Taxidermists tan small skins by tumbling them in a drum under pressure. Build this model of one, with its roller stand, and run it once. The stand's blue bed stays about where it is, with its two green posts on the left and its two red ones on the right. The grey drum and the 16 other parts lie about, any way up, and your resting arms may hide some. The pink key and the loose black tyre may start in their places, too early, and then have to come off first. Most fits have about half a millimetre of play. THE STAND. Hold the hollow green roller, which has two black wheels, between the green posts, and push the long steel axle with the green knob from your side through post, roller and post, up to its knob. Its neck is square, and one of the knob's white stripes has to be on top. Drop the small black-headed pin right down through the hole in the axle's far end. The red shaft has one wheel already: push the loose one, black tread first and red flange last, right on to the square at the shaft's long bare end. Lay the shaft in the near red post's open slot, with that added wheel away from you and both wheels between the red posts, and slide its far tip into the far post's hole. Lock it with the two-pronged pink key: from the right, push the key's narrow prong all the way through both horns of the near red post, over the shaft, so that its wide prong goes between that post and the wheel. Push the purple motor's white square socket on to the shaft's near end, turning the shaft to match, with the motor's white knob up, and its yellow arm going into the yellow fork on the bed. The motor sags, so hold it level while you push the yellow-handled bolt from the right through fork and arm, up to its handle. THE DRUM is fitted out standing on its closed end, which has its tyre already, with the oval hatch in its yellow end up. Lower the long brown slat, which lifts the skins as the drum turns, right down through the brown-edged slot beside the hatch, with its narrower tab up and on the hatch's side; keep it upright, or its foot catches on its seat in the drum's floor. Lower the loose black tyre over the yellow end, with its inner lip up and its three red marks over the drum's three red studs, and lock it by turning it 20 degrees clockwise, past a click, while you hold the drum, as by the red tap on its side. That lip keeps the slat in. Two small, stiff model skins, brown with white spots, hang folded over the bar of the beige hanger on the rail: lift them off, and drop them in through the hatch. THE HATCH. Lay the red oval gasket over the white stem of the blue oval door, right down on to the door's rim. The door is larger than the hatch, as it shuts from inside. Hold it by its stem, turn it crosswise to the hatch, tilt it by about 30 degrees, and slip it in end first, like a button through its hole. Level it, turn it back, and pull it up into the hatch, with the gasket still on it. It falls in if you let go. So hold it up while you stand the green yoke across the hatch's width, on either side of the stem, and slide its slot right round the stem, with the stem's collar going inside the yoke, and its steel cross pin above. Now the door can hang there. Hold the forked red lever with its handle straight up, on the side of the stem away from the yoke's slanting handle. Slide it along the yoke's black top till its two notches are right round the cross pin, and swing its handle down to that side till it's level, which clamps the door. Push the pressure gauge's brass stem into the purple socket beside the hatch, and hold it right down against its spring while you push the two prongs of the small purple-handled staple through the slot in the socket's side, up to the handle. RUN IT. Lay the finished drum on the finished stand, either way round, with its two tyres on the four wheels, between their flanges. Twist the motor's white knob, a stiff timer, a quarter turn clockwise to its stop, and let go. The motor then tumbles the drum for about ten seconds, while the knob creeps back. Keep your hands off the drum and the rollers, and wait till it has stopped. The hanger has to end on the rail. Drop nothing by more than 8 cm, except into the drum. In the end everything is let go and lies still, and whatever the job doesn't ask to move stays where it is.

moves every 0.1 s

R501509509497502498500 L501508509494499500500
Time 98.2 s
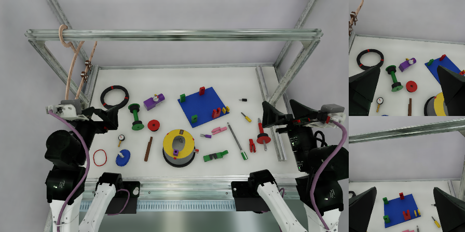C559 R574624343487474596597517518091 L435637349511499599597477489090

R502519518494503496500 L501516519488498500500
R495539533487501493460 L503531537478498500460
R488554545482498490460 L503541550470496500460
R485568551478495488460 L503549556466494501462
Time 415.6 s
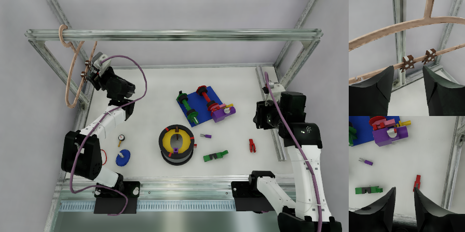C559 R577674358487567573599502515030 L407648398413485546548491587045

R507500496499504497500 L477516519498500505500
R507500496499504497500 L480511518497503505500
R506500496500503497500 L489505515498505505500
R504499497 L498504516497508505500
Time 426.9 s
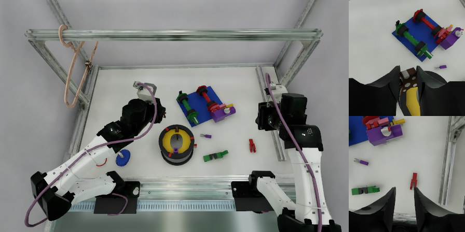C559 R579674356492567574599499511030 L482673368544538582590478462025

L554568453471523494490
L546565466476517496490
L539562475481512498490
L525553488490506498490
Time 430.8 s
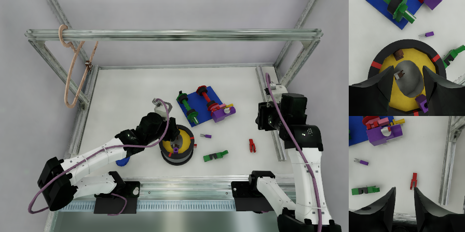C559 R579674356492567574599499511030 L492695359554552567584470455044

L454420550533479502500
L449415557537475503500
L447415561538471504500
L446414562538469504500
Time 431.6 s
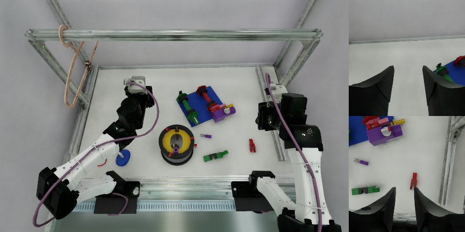C559 R579674356492567574599499511030 L461659390501500600600499499044

L416429528528454502500
L411435520526452500500
L410449514523451498500
L410461511520451497500
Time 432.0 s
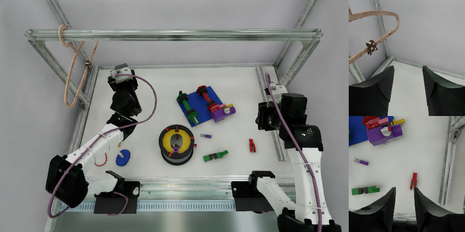C559 R579674356492567574599499511030 L436646398456479587590499544044

L420481515516457497500
L429495520512462497500
L441505524509471499500
L450510527507478501500
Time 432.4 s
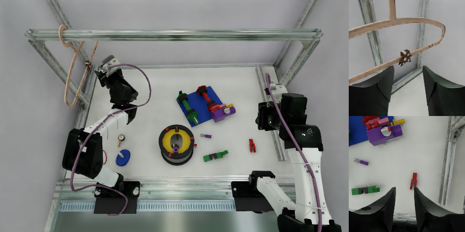C559 R579674356492567574599499511030 L414649406427473563566494574044

L462506529507487505500
L470500531508494508500
L477499531505498509500
L480500531503500509500
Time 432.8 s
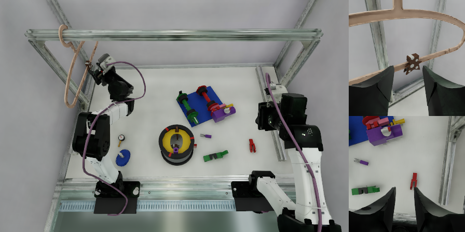C559 R579674356492567574599499511030 L404655413421469553557494582044

L488496524501501508500
L495493517501503507500
L500491512501504505500
L502489509501504505500
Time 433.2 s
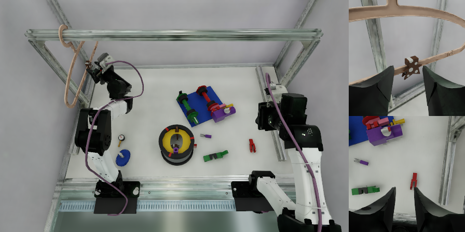C559 R579674356492567574599499511030 L401656416421466552556495582044

L501490509501503504500
L501491509501503504500
L501492508500503504500
L500497507499502503500
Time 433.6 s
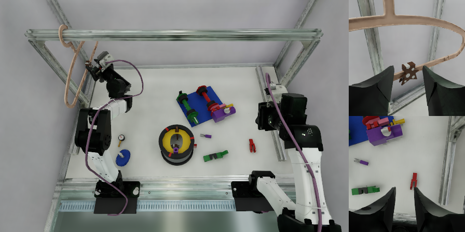C559 R579674356492567574599499511030 L402653417424463553558495581044

L500501505
L500502503
L500503502
L500503500
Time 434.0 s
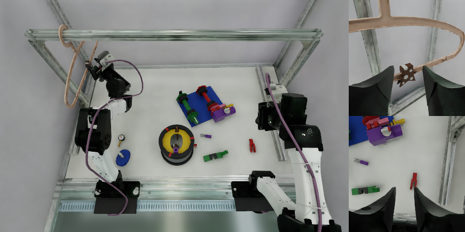C559 R579674356492567574599499511030 L402653418425462554560496580044

L500502500
hold
hold
hold
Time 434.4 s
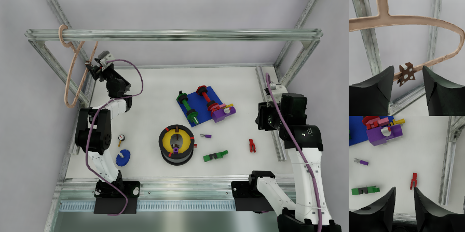C559 R579674356492567574599499511030 L402653419425463554559497580044

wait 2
L493501503
L488501506500499500500
L486501507
L487501509
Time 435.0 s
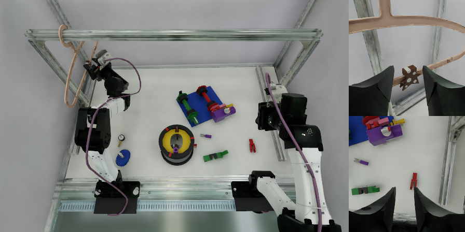C559 R579674356492567574599499511030 L398654419423463553557498582044

L491501509501502501500
L494500510501503501500
L496500508501503501500
L496499508502503500500
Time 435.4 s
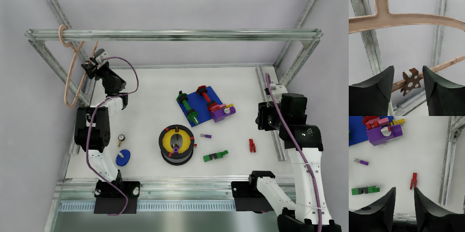C559 R579674356492567574599499511030 L395654421424463553557500582044

L496499508502503500500
L494498508502503500500
L495499508502502500500
L497499506502502500500
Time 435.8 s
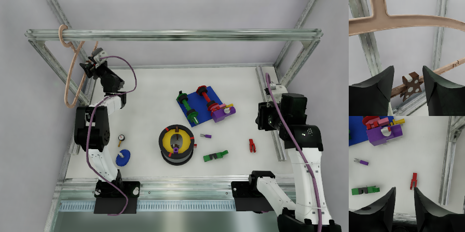C559 R579674356492567574599499511030 L393654423424463553557500582044

L500499505502502500500
L501500503502503499500
L501499502502503499500
L501499502502502499500
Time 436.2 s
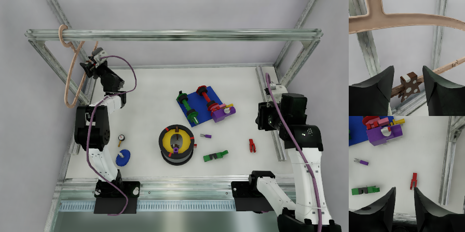C559 R579674356492567574599499511030 L393655423424463554558500582044

L501498501502502500500
L500498500
L500498500
hold
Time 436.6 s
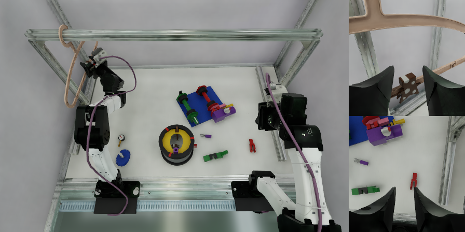C559 R579674356492567574599499511030 L393654424425463554559499581044

hold
hold
L500499499501500500467
L500499499501500500467
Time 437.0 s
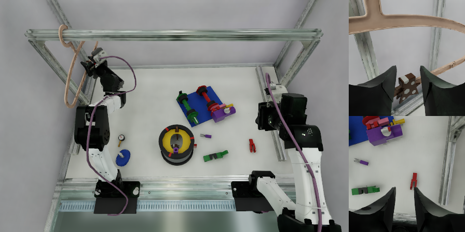C559 R579674356492567574599499511030 L393654424425462554559499581026

L500499499501500500476
hold
hold
hold
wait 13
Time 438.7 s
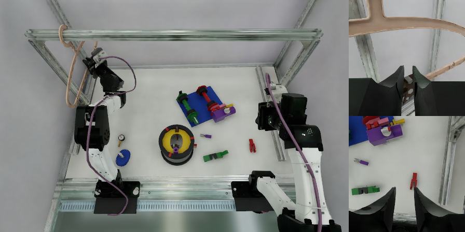C559 R579674356492567574599499511030 L394654424425462554559498580012

L500501499499499500529
L500501499499499500529
L500501499499499500522
hold
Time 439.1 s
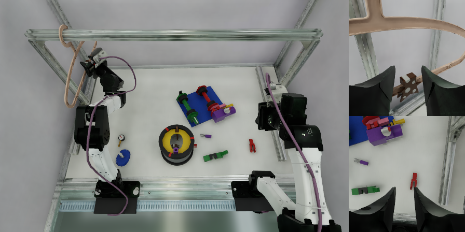C559 R579674356492567574599499511030 L393654424425462554559498581041

hold
hold
hold
L501502500499498498500
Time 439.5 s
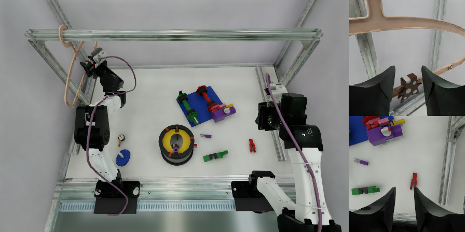C559 R579674356492567574599499511030 L393654423425462554559498581041

L502504501498496497500
L503505501498493495500
L503506502497491494500
L504505504497491493500
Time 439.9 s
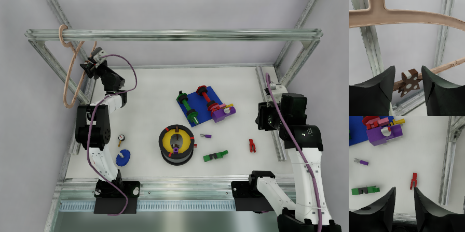C559 R579674356492567574599499511030 L393656423420466549553497585041

L504504503497491493500
L502502503497494495500
L502501503498496497500
L502501503
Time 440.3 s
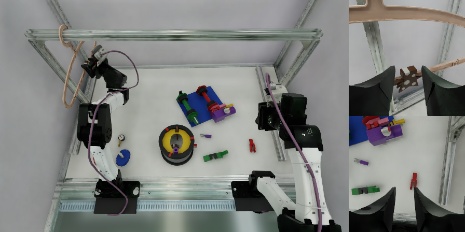C559 R579674356492567574599499511030 L393656422415471545548497588041

L502500504
L503499505
L503499505
L503499505
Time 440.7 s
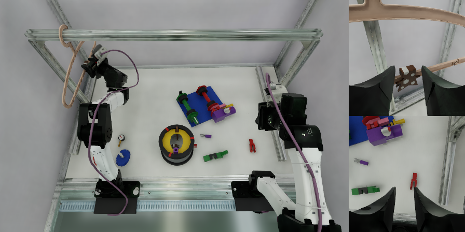C559 R579674356492567574599499511030 L393657423415472544546497589041

L503499504
L502499502
hold
hold
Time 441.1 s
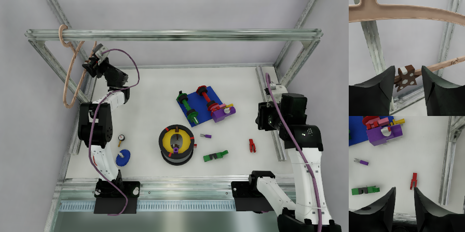C559 R579674356492567574599499511030 L394657423415472544547498588041

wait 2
L498499500500500500492
L497499499501500500492
L497499499500500500472
L498499499501500500477
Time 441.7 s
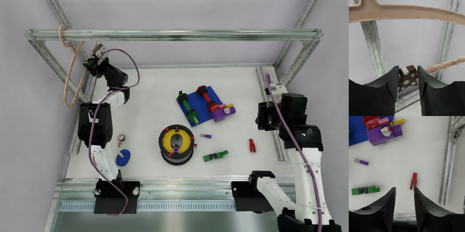C559 R579674356492567574599499511030 L394657423415472544547498588027

L499499500501501500484
L499499500501501500487
L499499500501501500487
L499499500501501500487
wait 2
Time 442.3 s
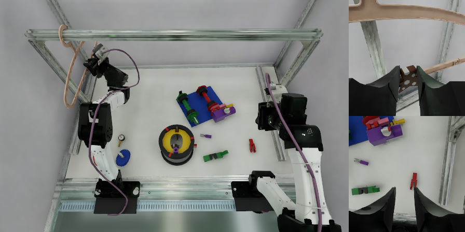C559 R579674356492567574599499511030 L394657423415472544547497588025

hold
hold
L500495495
L502491491500499500490
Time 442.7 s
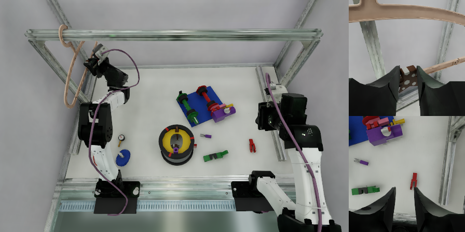C559 R579674356492567574599499511030 L394657424415472545547497588025

L501491486
L501491481
L501492475
L501492473
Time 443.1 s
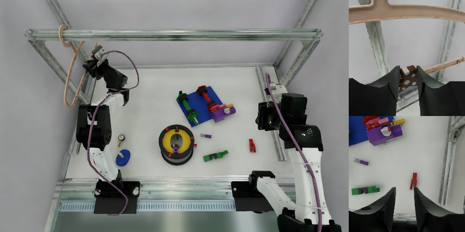C559 R579674356492567574599499511030 L394657420415473545548498588025

L501490471
L500489470
L500485470503499499490
L500482471503499499490
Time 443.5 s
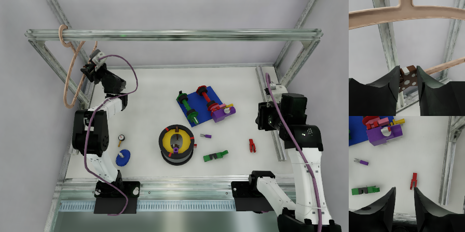C559 R579674356492567574599499511030 L393655413415473545547499588025

L500479474503499499490
L500481478
L500484485
L500487489
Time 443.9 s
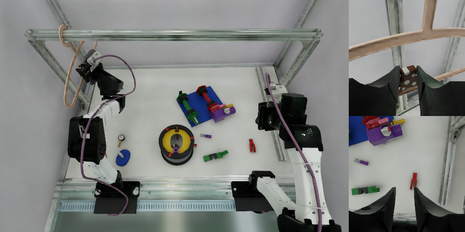C559 R579674356492567574599499511030 L393649408415471544547496588025

L501492493
L501495495
L502495495
L501495495
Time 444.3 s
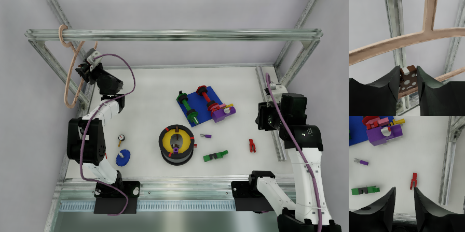C559 R579674356492567574599499511030 L393649408415472545547498588025

L501494495
L501494495
L501494495
L501495495
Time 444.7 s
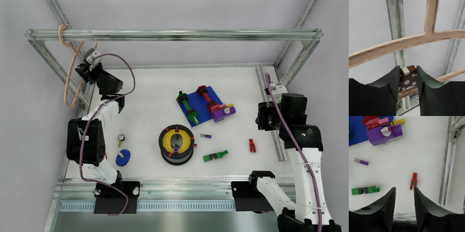C559 R579674356492567574599499511030 L393648407415472545547497588025

L501498497
hold
hold
hold
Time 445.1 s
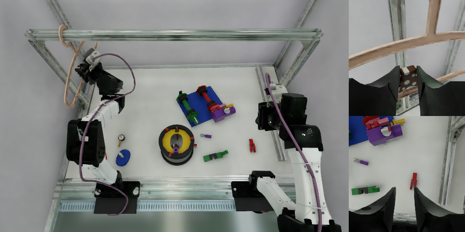C559 R579674356492567574599499511030 L393647406415473544547497588025

hold
hold
L508498492502499500490
L515496484503497499490
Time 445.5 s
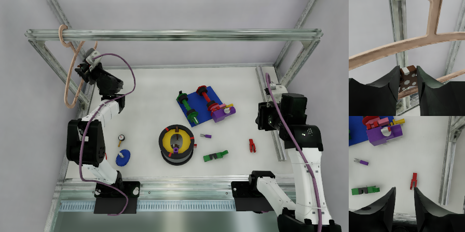C559 R579674356492567574599499511030 L394647406414472543546496589025

L529497483499500501490
L537500485494504502490
L548495485490514505490
L557486486488523507490
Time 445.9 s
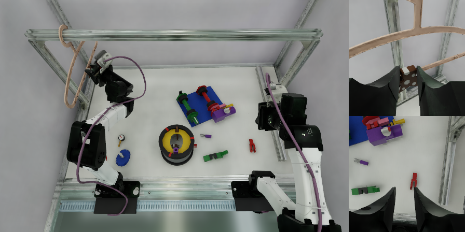C559 R579674356492567574599499511030 L407645402418473551553499585025

L564485487489531508490
L570489494490538508490
L583514505488546507490
L596536514485552506490
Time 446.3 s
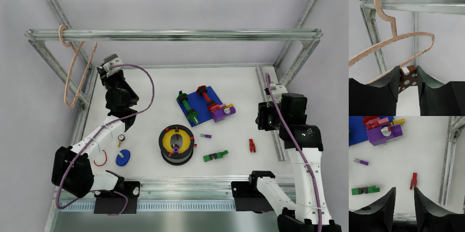C559 R579674356492567574599499511030 L427636395442471576579502562025

L603555513481554502490
L604564507479553499490
L597571495476550495490
L592574484474547492490
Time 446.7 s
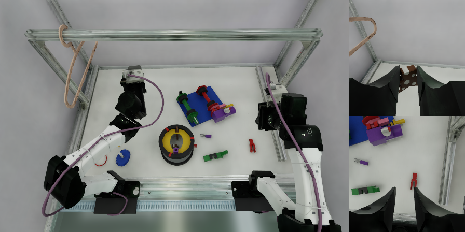C559 R579674356492567574599499511030 L455648395485485598598508516025

L584579473471543490490
L578581463468540489490
L569583452464536489490
L561583444462533489490
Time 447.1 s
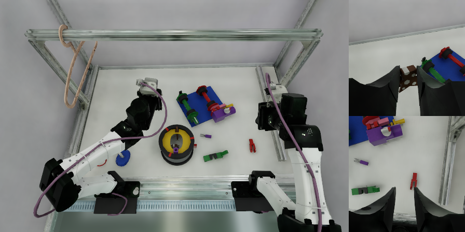C559 R579674356492567574599499511030 L478666385523510597597498477025

L551580435460528489490
L542578429458525490490
L532568430460520492490
L524559434463517493490
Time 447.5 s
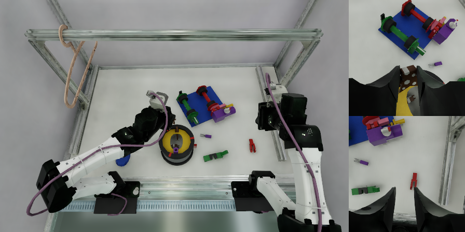C559 R579674356492567574599499511030 L491684367549537579587478457025

L518546448471512493490
L515535460478508493490
L511532478487504493490
L508532492495501494490
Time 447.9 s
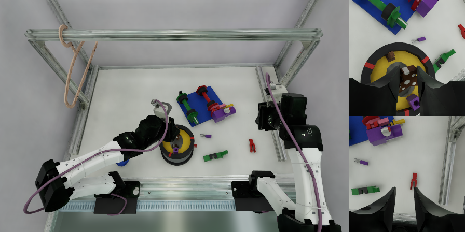C559 R579674356492567574599499511030 L495694355557548566582465454025

L502538497496499497490
L500538498496499500490
L502525500497499499490
L503515501
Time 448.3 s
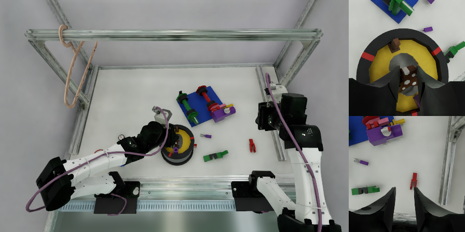C559 R579674356492567574599499511030 L494705354556552564583466455025

L504507502
L504504502499499497490
L503505502
L502506500
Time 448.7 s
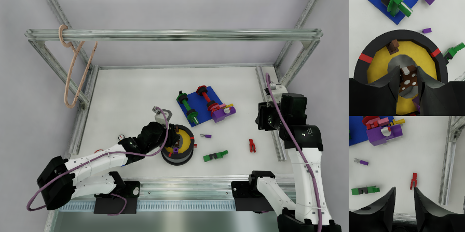C559 R579674356492567574599499511030 L495705354557551565582464455025

L501504500
hold
hold
hold
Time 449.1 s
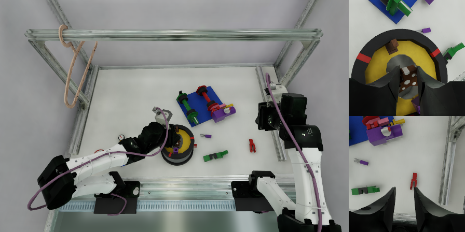C559 R579674356492567574599499511030 L496705354558550564582463456025

hold
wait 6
L499501500500500501515
L499501500500500501515
L499501500500500501513
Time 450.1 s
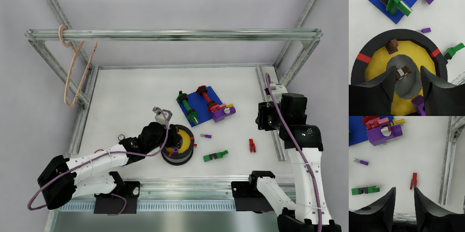C559 R579674356492567574599499511030 L496705354558550564582463456038

hold
hold
hold
hold
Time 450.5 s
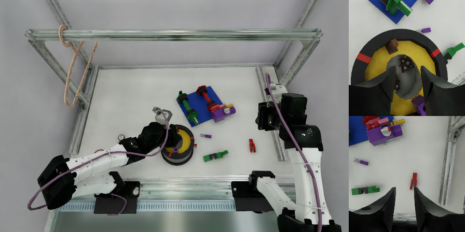C559 R579674356492567574599499511030 L496706354558550564582463456038

hold
hold
L495496496497500504500
L490492493495500507500
L484480487495500506540
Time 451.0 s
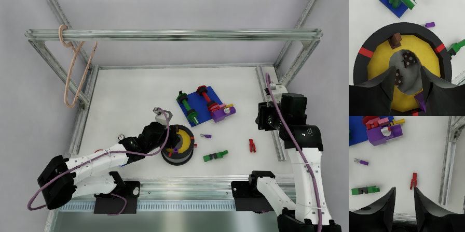C559 R579674356492567574599499511030 L494707353555556562584466457044

L480465484497500503540
L473461480500500501536
L469464478500500501509
L460480485499498506505
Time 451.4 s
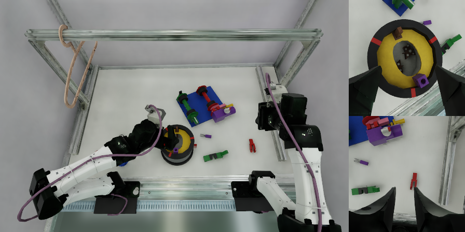C559 R579674356492567574599499511030 L487696348555556562584465457084

L451494494498495511500
L436508506495491517500
L426515511493488521500
L420517508490486522500
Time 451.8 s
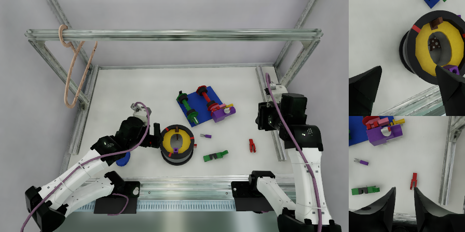C559 R579674356492567574599499511030 L467698351537566566593477471084

L420518503488487522500
L421518493485487520500
L421518486482487518500
L425517475479487514500
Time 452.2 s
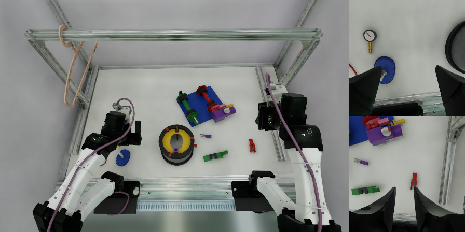C559 R579674356492567574599499511030 L440705351509580560600493495084

L428516467476487511500
L435515458474486506500
L440514453473485502500
L449511455477485498500
